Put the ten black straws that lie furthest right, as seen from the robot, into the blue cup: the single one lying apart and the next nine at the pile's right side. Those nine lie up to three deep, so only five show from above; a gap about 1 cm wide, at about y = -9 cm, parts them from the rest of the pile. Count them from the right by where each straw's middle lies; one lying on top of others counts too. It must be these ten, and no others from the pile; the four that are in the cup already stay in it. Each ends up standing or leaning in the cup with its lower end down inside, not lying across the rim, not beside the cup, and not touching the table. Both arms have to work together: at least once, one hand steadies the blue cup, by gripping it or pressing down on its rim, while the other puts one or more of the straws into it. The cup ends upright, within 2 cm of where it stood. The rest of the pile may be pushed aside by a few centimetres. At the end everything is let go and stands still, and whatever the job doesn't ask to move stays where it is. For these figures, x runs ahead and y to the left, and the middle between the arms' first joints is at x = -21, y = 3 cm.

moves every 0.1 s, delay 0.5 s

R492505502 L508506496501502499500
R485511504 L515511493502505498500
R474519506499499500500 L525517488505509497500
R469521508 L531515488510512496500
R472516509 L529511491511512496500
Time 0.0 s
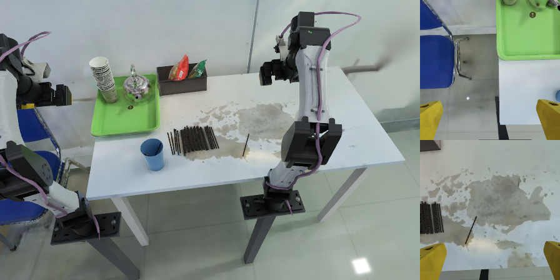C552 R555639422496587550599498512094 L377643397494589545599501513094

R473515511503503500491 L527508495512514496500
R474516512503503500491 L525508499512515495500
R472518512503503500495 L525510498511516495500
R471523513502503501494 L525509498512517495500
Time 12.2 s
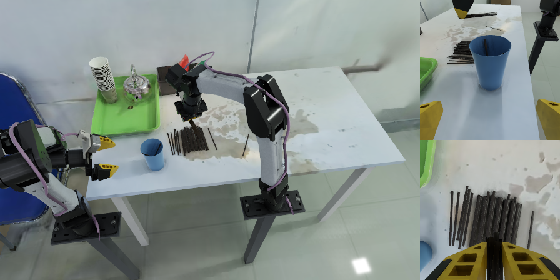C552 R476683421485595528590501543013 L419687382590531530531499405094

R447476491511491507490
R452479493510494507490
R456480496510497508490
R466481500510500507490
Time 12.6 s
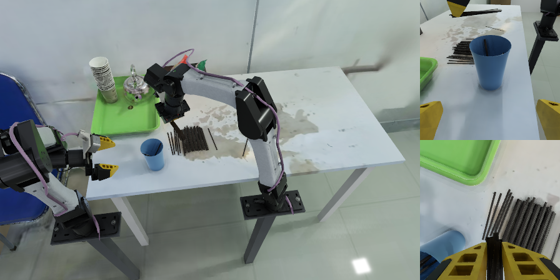C552 R459678414476594526582505557013 L419687382590531530531499405094

R471481503509503507490
R478481506509504507490
R483480508508504507490
R489480511508504507490
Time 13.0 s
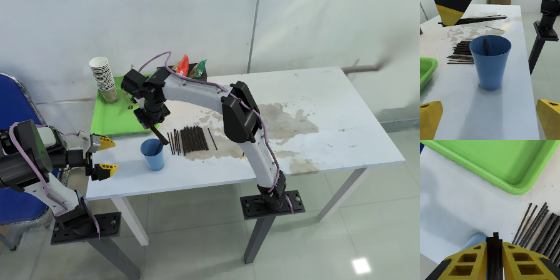C552 R443677406470592525575506566013 L419687382590531530531499405094

R491478513508504507490
R493477513508503507490
R493477513508503507490
R492484513507503506490
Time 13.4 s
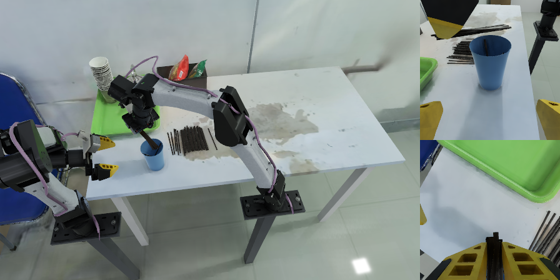C552 R436678403469592526574505568013 L419687382590531530531499405094

R492490513507503505490
R492490513507503505490
R492488513507503506490
R492485513507503506490
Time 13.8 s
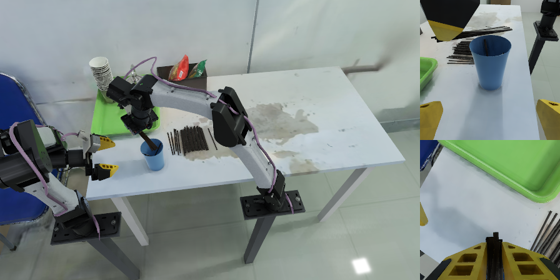C552 R436678403470591526574505567013 L419687382590531530531499405094

R492484512507503507490
R492484513507503507490
R492484513507503507490
R493484512507503507490
R493484512507503507490
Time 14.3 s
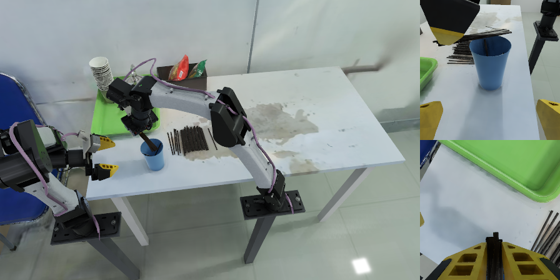C552 R436680403471592526574505567013 L419687382590531530531499405094

R493484512507503506490
R492482512507503507490
R492482513507503507490
R492482513507503507490
R492482513507503507490
R500500500500500500490
hold
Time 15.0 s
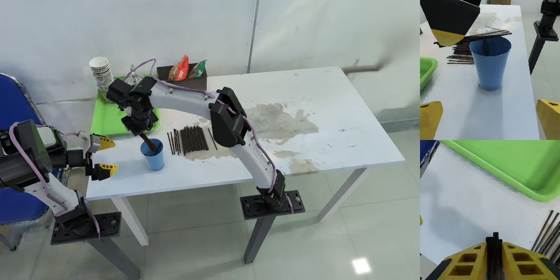C552 R436681403471592526574504567013 L419687382590531530531499405094

hold
R499497502
R498495502
R498494503
R498494503
R493482506504501507490
R489469509507501512490
R488467515509503515490
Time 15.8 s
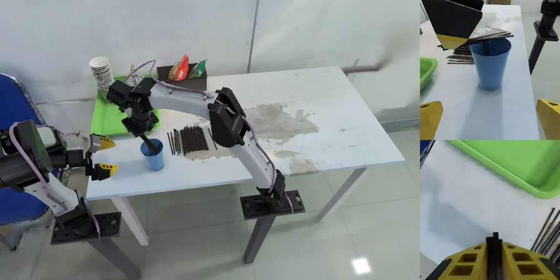C552 R437682403472593524574504567013 L419687382590531530531499405094

R489466521511504517490
R492466522511504516490
R492465522511503515490
R492466519510503513490
R494468516509503511490
R499481509506502505490
R504492504503502501490
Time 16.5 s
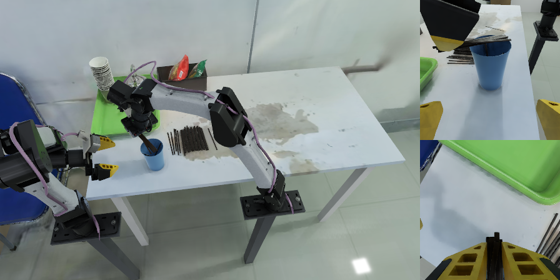C552 R435682404467590527574507567013 L419687382590531530531499405094

R504492504503502501490
R504491505503502501490
R503489506503502502490
R502488507504502502490
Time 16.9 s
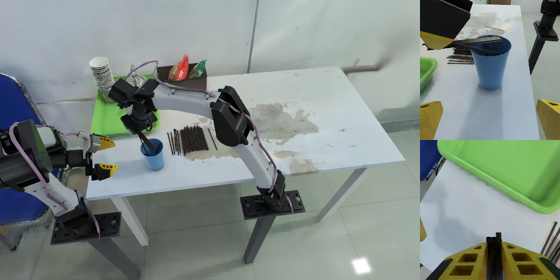C552 R433681406464588530574508567013 L419687382590531530531499405094

R502488507504502502490
R502488507504502502490
R501488508504502503490
R501488508504502503490
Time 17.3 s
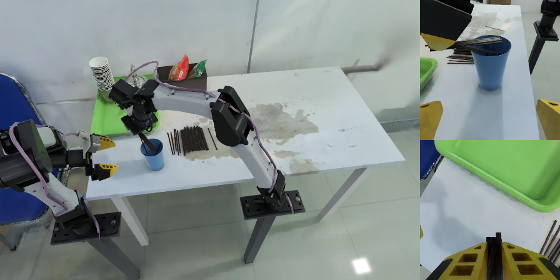C552 R434682406465589530574507567013 L419687382590531530531499405094

R501488508504502503490
R501488507504502503490
R501488507504502503490
R501487508504502503490
R501487508504502503490
R500487508504502503490
R497480510506502506490
R494473513507502509490
R493471514509502511490
R493470514510502512490
R494468512512502513490
R494463511515502514490
R494458512518503516490
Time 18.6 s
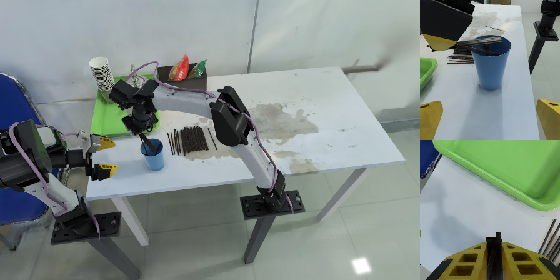C552 R434682406465589530574507566013 L419687382590531530531499405094

R493455512520503518490
R493453510522503519490
R493451509523503520490
R493446509525504522490
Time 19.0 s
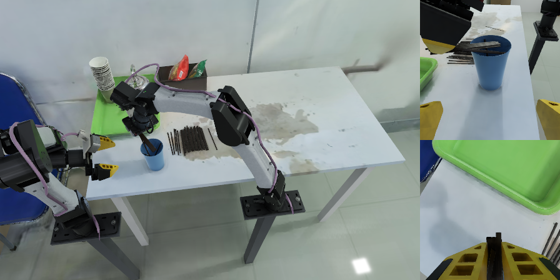C552 R434683407463587533575507566013 L419687382590531530531499405094

R493442509526504524490
R495441508528504525490
R497440508528505526490
R499443505528505528490
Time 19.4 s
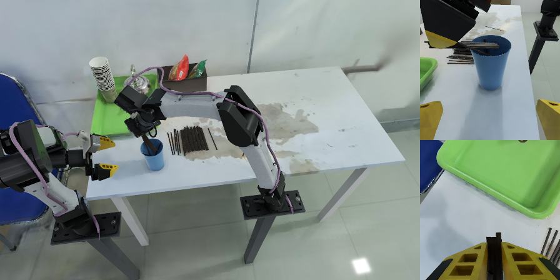C552 R435681406457579544575504566013 L419687382590531530531499405094

R501445503527505529490
R504450500526505529490
R505451498525505530490
R506463497523504527490
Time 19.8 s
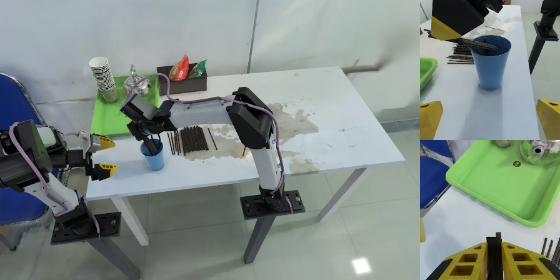C552 R436677405448563558575501566013 L419687382590531530531499405094

R507475497521504524490
R507477498517504521490
R506479498515504519490
R504478499511503515490
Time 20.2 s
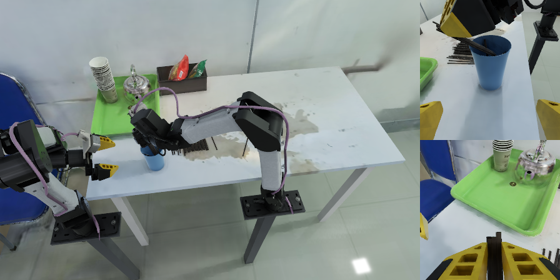C552 R439677402441543568575499566013 L419687382590531530531499405094

R505478500509503512490
R503477502506503510490
R502478503505503509490
R502482502503502506490
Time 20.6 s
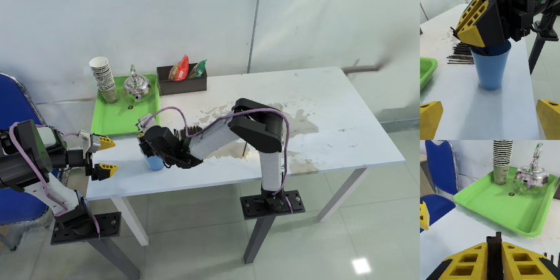C552 R441681399436527572575498566013 L419687382590531530531499405094

R502486500502501504490
R502486500501501504490
R502486500501501504490
R502485501502501504490
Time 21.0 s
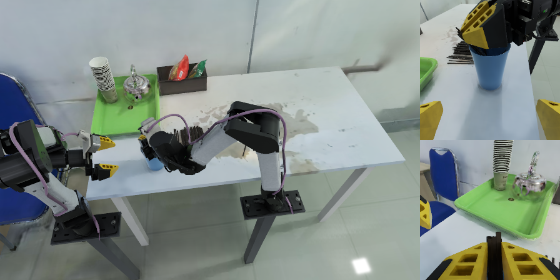C552 R442680399436522573575498566013 L419687382590531530531499405094

R501483501502501505490
R501483501502501505490
R501482501502501506490
R501482501502501506490
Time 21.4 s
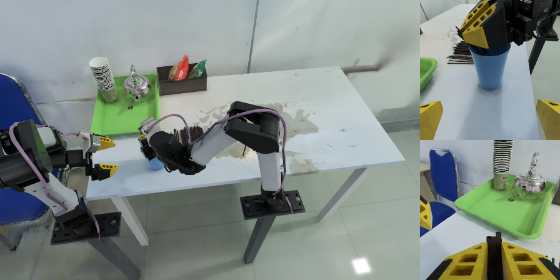C552 R442681398436522573575498566013 L419687382590531530531499405094

R501482501502501506490
R501482501502501506490
R501482501502501506490
R501482501502501506490
R501482501502501506490
R501482501502501506490
R501485501502501505490
R501490501501501503490
R501497500
hold
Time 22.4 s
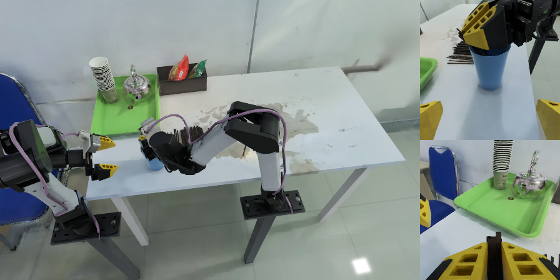C552 R442681398436522573575498566013 L419687382590531530531499405094

hold
hold
hold
hold
